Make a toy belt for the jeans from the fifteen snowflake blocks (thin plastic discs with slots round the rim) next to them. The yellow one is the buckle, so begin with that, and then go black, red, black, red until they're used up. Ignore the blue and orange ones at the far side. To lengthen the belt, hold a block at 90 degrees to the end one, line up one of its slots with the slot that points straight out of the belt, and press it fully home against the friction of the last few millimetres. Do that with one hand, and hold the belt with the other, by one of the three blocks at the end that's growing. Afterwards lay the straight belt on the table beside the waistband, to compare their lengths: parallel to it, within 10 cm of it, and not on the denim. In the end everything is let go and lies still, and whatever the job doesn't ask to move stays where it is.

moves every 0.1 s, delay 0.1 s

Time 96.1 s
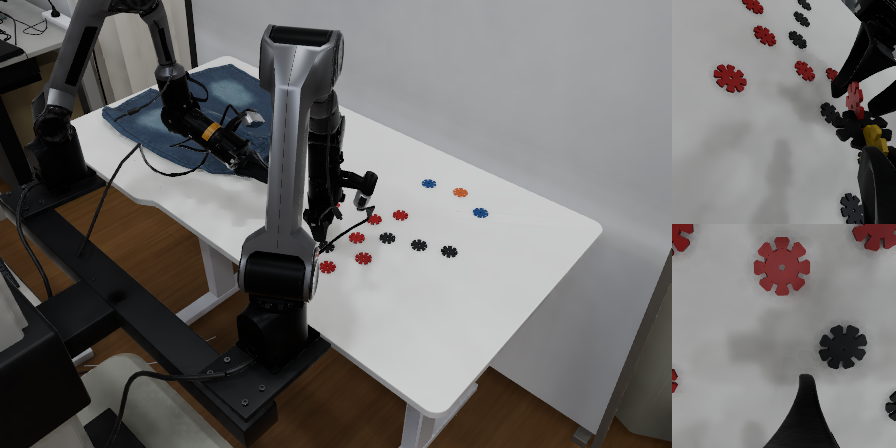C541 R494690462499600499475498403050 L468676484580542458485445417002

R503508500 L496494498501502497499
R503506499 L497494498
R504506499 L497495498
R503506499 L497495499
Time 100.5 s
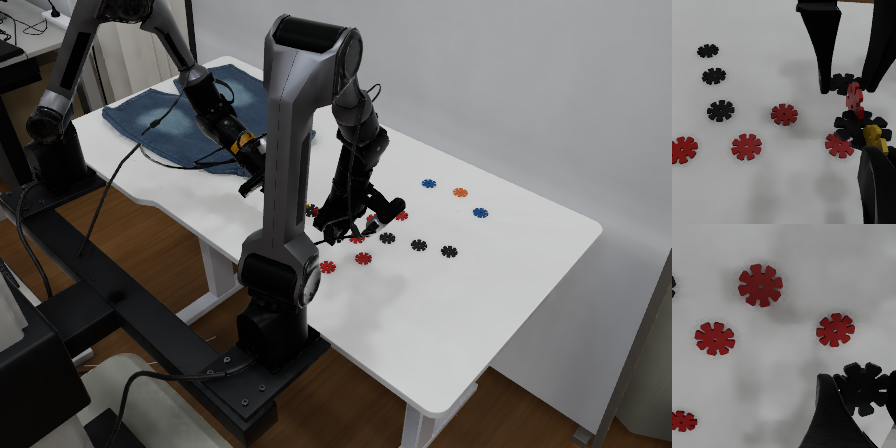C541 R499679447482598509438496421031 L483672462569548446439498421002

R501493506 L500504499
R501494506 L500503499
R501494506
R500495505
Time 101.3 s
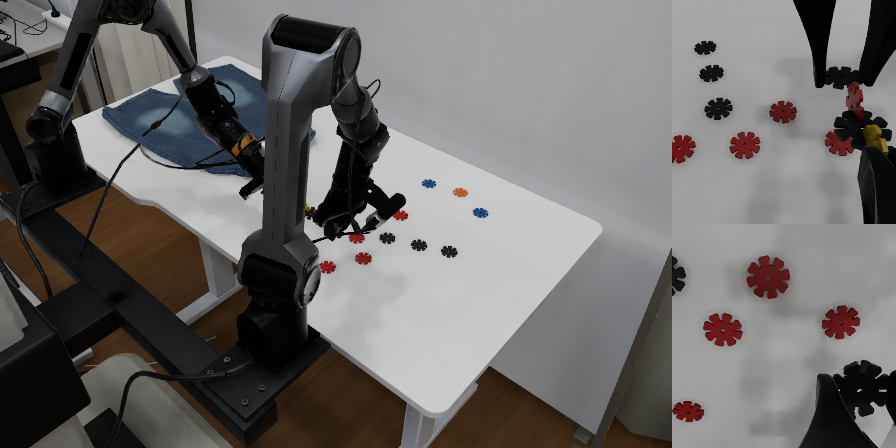C541 R500677448482598511439497421031 L483673461569549446439499421002

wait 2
R499500501
R498500502
R498500502
R498500502
R497500502
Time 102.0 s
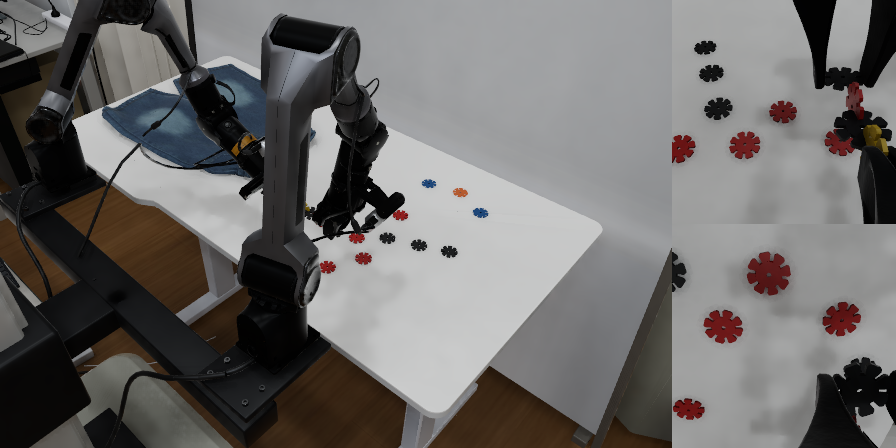C541 R499677449482598511438497421031 L483673461569549446439499421002

R497500502
R497500502
R497500502
R496500503
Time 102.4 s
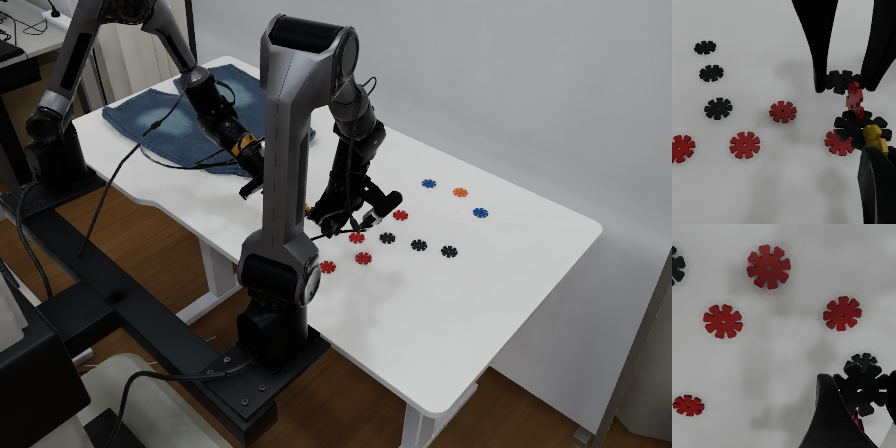C541 R498677450482598511438497421031 L483673461569549446439499421002

R496500503
R496499503
R496499503
R497500502
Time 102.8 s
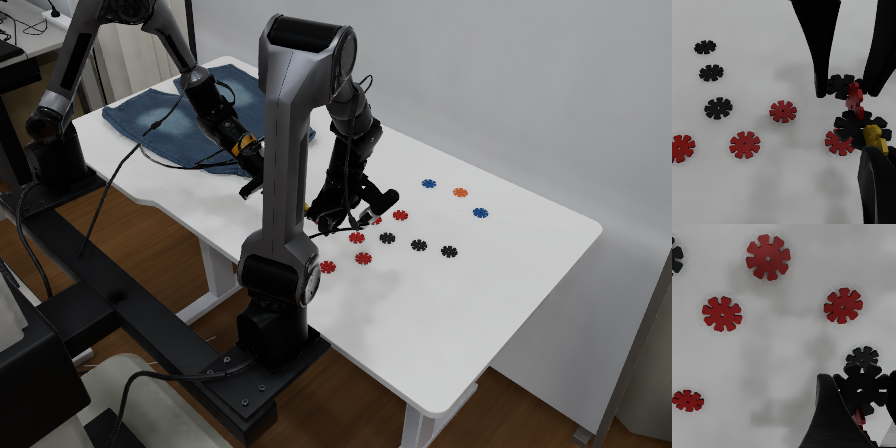C541 R497676450482598511438497422031 L483673461569549446439499421002

R498500502
R498500502
R499500502
R499500502
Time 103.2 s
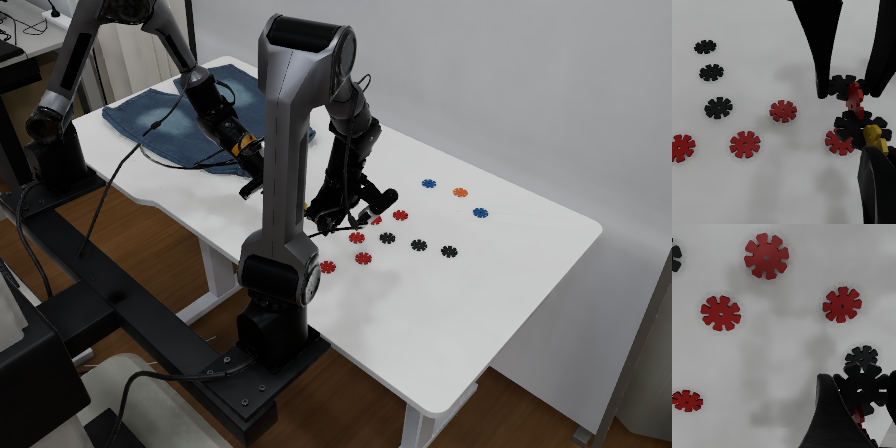C541 R497676451482598511438497422031 L483674461569549446439499421002

R499500502
R499500501
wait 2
R497499503501500501490 L501498500
R495498506502501502490 L503496499499500499499
R491497511503501503490 L505493495499501497499
R486495516504502504490 L507490492499502496499
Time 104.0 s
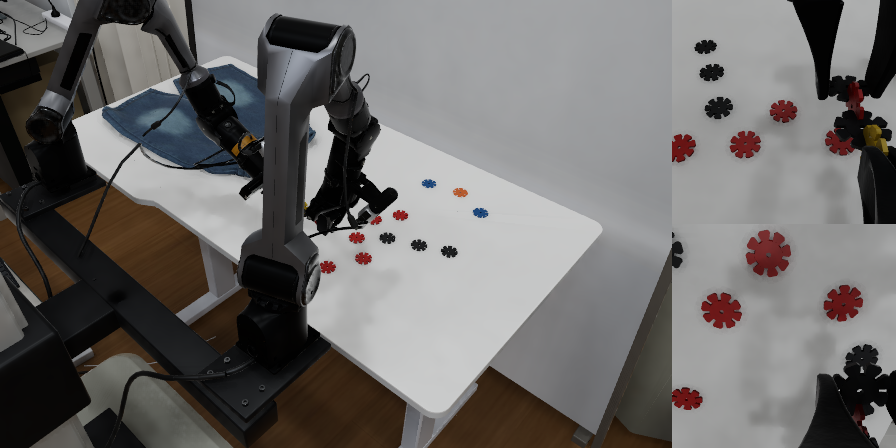C541 R496676451482598511439497421031 L483674462569549446439499421002

R484493518505502504490 L508488488499503495499
R482490522506502505490 L510485485498504494499
R482490521506502505490 L509485484498504494499
R483490520506502504490 L509485485498503494499
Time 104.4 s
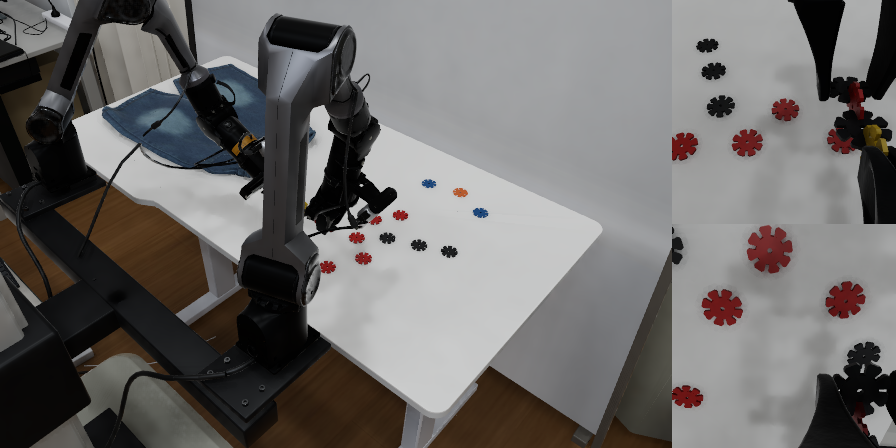C541 R496677452481598511438497421031 L483674462569549447439499421002

R483490519506502504490 L509485484498504494499
R483490519506502504490 L509485484498504494499
R483490519506502504490 L509485484498504494499
R483490519505502504490 L509485484498504494499
R483490518505502504490 L509485483498504494499
R483490518505502504490 L509485483498504494499
R492495507502501502490 L504491490498502497499
R500500496499500500490 L500497497499500500499
R501500496 L500498497
R501500496499500499490 L499499497
R501500496 L499499497499501500519
R501500496 L499499497499500500519
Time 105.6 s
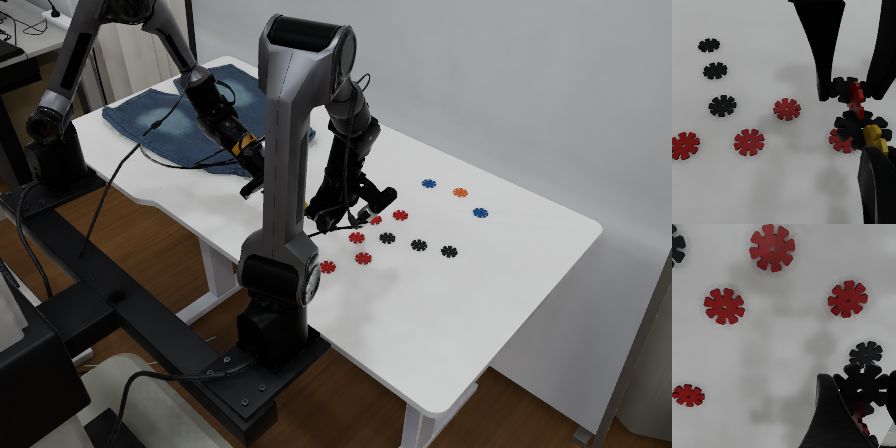C541 R496677452482598511438498421031 L483674462569550447439499421005

R501500497 L499499498499500500512
R502500496 L500499498
R502500496 L499499499
R502500496
R502500496
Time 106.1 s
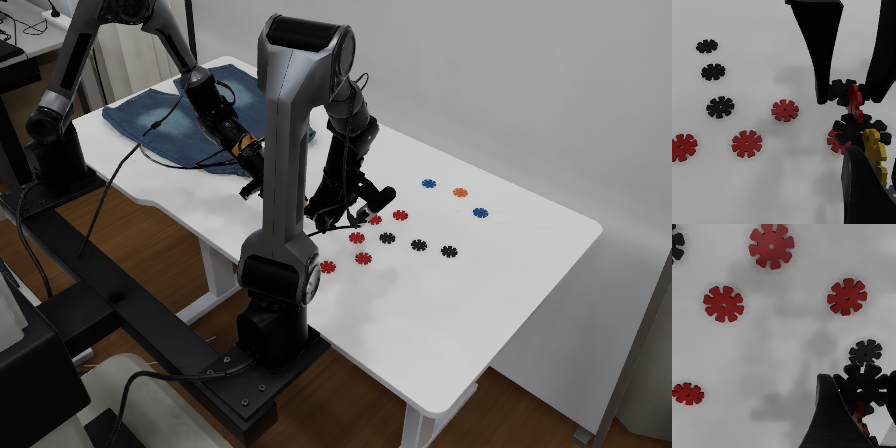C541 R496676452482598512438498421031 L483674462569549447439499421019

R501501496 L501494498
R500501497 L503488497500500501500
R500501497 L505486495501500503500
R500501497 L508485495503501504500
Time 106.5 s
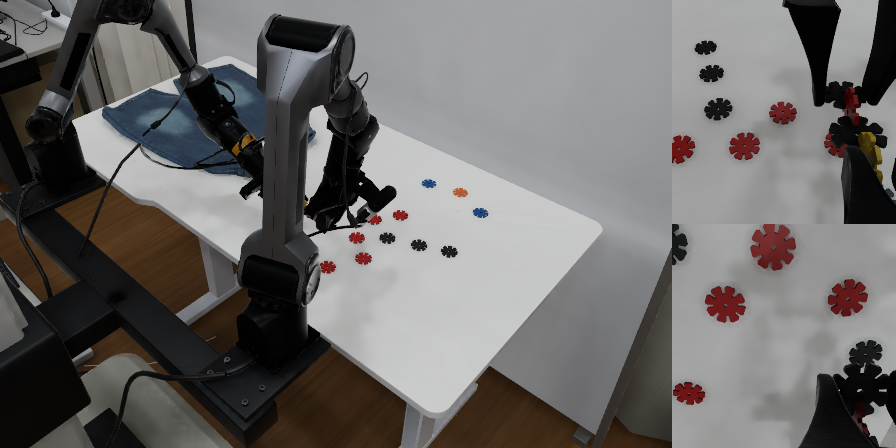C541 R496676452482598512439498421031 L483672461569549447440498420019

R499501497 L510491494505501506500
R500501498 L512495492507501509500
L513500492508500510500
L514502493508500511500
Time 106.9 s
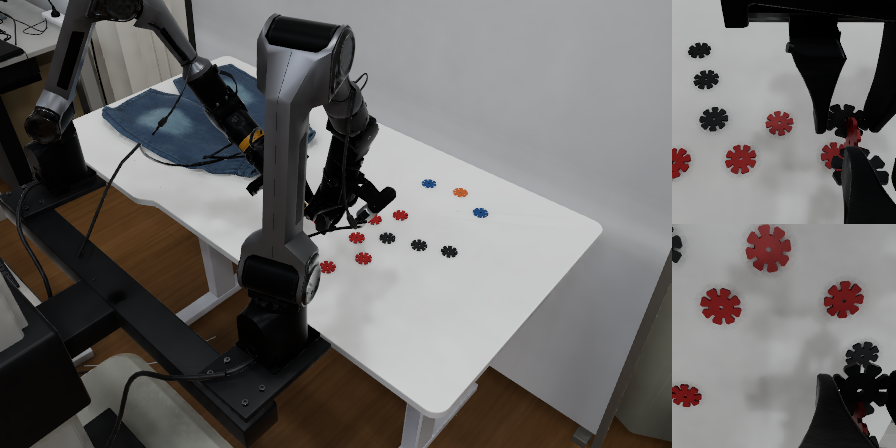C541 R496676451482598511439498421031 L487670458564556447438496421019

L512503495507500508500
L511505497506499506500
L507509499504499504500
L505510500503499503500
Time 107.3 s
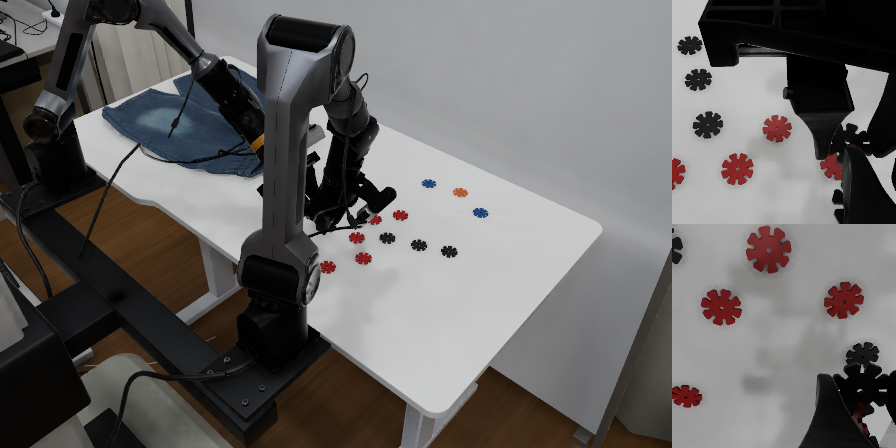C541 R496676451482598511439498421031 L491670454559564450438496422019

L504508502503499501500
L504507502
L503504503
L503502504
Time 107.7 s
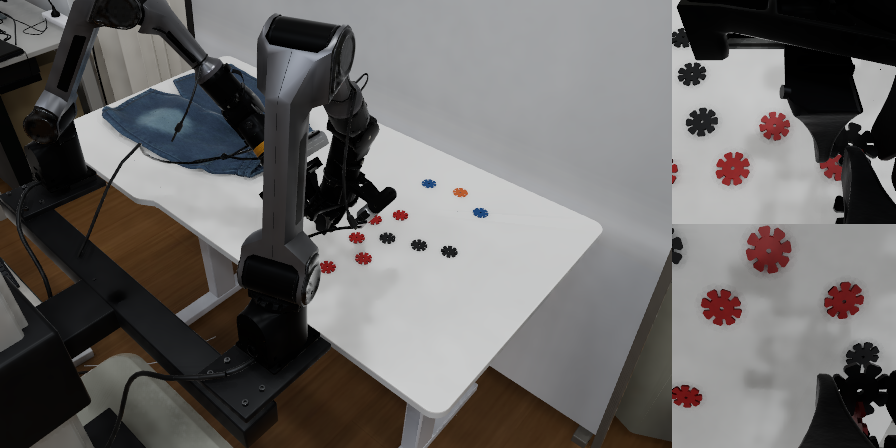C541 R496676451482598511439498421031 L491672453557565450438495422019

L503501504
L503501505
L503501505
L502501504
